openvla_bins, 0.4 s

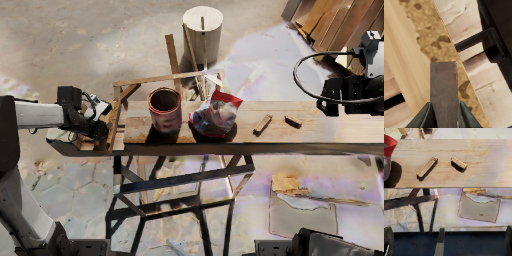R 315 -52 471, 1 5 100, 100 0 -1, 98. L -325 8 839, 18 15 97, 91 36 -23, 23. Camera 703, -1 -50 -87

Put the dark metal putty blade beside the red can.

128 128 128 128 128 128 255 128 128 128 128 128 128 0
